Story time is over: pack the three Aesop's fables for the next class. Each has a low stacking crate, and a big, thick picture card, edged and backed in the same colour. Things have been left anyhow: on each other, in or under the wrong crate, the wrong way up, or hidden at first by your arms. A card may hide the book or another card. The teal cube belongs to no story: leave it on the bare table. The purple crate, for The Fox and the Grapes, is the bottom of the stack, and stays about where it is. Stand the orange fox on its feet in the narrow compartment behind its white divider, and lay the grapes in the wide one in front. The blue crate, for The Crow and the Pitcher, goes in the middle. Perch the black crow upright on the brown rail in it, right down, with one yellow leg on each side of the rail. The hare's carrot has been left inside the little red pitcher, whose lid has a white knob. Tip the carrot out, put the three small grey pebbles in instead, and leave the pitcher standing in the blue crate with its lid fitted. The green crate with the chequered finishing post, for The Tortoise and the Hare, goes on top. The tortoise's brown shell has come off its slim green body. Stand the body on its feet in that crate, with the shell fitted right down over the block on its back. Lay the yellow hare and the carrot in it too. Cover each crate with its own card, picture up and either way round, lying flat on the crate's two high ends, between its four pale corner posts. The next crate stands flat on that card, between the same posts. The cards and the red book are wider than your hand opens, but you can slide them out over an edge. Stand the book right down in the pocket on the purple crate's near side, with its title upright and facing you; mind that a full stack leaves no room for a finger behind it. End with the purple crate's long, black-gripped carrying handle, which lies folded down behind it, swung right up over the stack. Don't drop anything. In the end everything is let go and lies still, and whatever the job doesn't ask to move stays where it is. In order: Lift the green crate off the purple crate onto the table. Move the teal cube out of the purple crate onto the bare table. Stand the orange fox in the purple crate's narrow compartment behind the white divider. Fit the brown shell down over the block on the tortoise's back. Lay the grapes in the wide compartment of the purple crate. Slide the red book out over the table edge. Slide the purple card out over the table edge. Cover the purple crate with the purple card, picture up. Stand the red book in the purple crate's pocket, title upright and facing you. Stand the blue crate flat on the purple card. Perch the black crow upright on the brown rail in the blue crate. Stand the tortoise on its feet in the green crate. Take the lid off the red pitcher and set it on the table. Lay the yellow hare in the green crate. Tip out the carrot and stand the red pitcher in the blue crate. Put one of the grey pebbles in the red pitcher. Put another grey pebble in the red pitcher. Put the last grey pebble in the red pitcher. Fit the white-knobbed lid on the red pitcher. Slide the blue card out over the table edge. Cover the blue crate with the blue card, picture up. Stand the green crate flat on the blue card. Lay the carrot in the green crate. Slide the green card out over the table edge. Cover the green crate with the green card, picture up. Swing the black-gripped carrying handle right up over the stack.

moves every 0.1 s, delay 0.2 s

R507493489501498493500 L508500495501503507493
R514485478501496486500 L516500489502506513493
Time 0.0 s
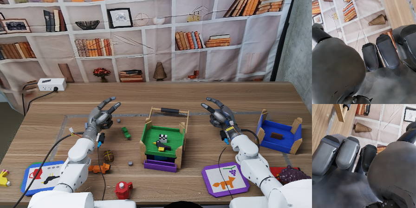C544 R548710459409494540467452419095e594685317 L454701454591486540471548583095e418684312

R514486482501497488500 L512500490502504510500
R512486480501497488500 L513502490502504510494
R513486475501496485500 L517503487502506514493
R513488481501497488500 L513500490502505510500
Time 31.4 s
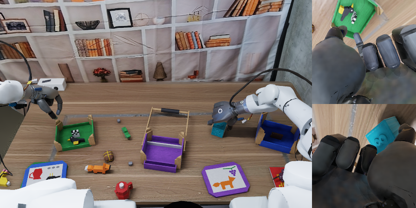C544 R570732453521587544590500456071e605644355 L396698435505599488496513599020e386639324

R507484500501505504500 L516517480501502498507
R515481496500509507500 L521514481504501496507e494503474
R523479494499511507500 L526519475504501497500e494501469
R514488496499506504500 L516516481
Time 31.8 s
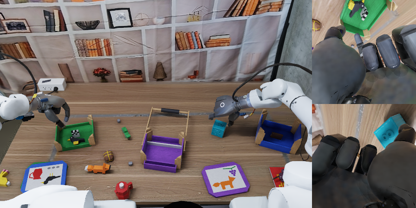C544 R572724453520588542586505449071e610642352 L404703429508599493498507600026e383638312

R514489496500506504500 L516516480501501498506
R518485494499508507500 L521514481504500496506
R527482493499511507500 L527519475504501496500e497500475
R518490496500507504500 L516518480e501512482
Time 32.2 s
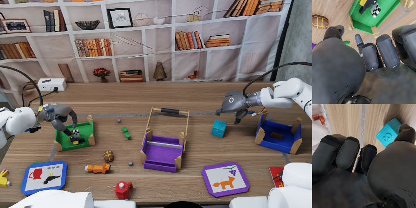C544 R579718451517591539579511440071e615641347 L412708423513599500499501600031e381638304

R517490495500506504500 L518516480502501497507
R518486493499508507500 L522514481504500496507
R527482493499511507500 L528519474504501496500e502515475
R518490496499507504500 L517516480e504524479
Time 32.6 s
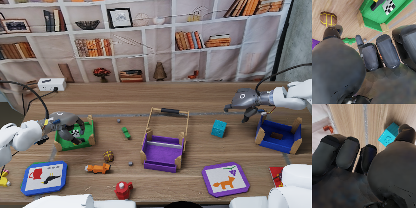C544 R586712450513592536571517431071e620640341 L420713417517598505499495600036e381640297

R517490495499506504500 L519512482502500496500
R520486494499509506500 L522511484505500496500
R527484494499510506500 L527515479504501495500e508525476
R517491495500506504500 L518513483502500496500e509523480
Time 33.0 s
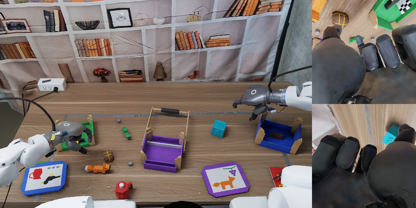C544 R595705447509594533559522422071e624638336 L430719409520597511501489599037e383647288

R513493496500505503500 L515506488502500496505
R512493496499505504500 L514504491503500498505
R513492496499505503500 L514507490503500498500
R512494497500505502500 L512506491502500498500
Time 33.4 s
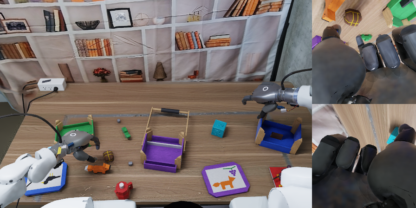C544 R600702446506595532553524418071e627636332 L435722405524596514500485599040e385652283

R510495498500504502500e501504493 L510506492501500498500
R506497498499502502500e500506496 L508504494
R505497499500502502500 L507504494501501499500
R506497499500503502500 L507504495
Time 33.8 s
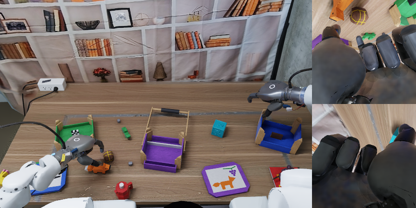C544 R604700445505595531548525416071e628635329 L439724402526595516500483599041e387654280

R506497498500503501500 L507504494501500498500
R506498498500502501500 L507503495
R503499499e499504499 L504503496
Re499505500 L503501498
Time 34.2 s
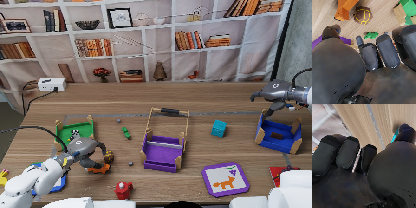C544 R606698445504595531544526414071e628636328 L441726400527595518500481598041e387655279

hold
hold
hold
hold
